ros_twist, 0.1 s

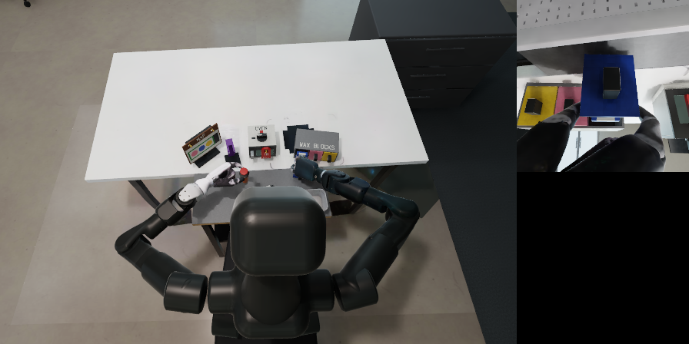R 511 -159 64, 70 -9 -71, 12 99 0, 55, tips 0 86 170, 0 156 180, -12 94 122, -29 102 125, -46 106 121. L 403 76 203, -29 -96 -4, 95 -29 14, 22, tips -2 109 157, -2 156 162, 11 110 106, 31 106 108, 49 108 108. Camera -92 20 1174, 46 0 -89, -2 -100 -1

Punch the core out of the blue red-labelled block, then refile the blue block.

right_twist: {linear: {x: 0.019, y: 0.000, z: 0.005}, angular: {x: 0.02, y: -0.04, z: -0.02}}
right_gripper: {position: 0.060}
right_thumb: {thumb_x: 0.000, thumb_y: 0.000, thumb_z: 0.000}
right_index: {index_x: 0.000, index_y: 0.000, index_z: 0.000}
right_middle: {middle_x: 0.000, middle_y: 0.000, middle_z: 0.000}
right_ring: {ring_x: 0.000, ring_y: 0.000, ring_z: 0.000}
right_little: {little_x: 0.000, little_y: 0.000, little_z: 0.000}
left_twist: {linear: {x: 0.000, y: 0.000, z: 0.000}, angular: {x: 0.00, y: 0.00, z: 0.00}}
left_gripper: {position: 0.000}
left_thumb: {thumb_x: 0.000, thumb_y: 0.000, thumb_z: 0.000}
left_index: {index_x: 0.000, index_y: 0.000, index_z: 0.000}
left_middle: {middle_x: 0.000, middle_y: 0.000, middle_z: 0.000}
left_ring: {ring_x: 0.000, ring_y: 0.000, ring_z: 0.000}
left_little: {little_x: 0.000, little_y: 0.000, little_z: 0.000}
